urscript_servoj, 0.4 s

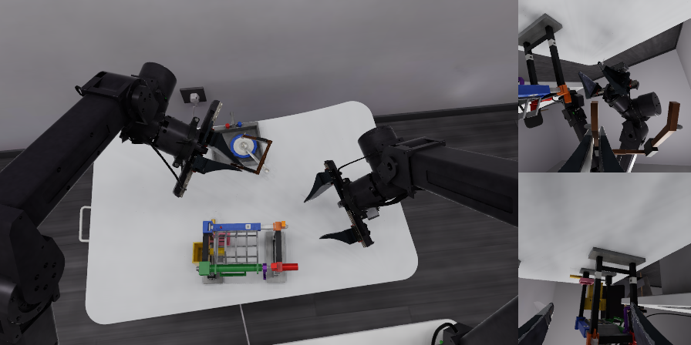R joints 9 106 55 -37 -44 83, 278 -140 101, -12 69 -72, -97 -24 -7, 73. L joints -21 129 110 -67 57 -73, 364 1 208, -31 -79 -53, 83 -50 26, 5. Camera 135 -7 743, 37 -5 -93, -13 -99 0
servoj([0.1572, 1.8528, 0.9682, -0.6399, -0.7616, 1.4461]) # right
rq_move(43) # right
servoj([-0.3724, 2.2506, 1.9176, -1.1725, 1.0018, -1.2675]) # left
rq_move(242) # left

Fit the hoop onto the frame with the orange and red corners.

servoj([0.2084, 1.7253, 0.8830, -0.3857, -0.6986, 0.9861]) # right
servoj([-0.3727, 2.2365, 1.9071, -1.1568, 1.0282, -1.2608]) # left
rq_move(255) # left
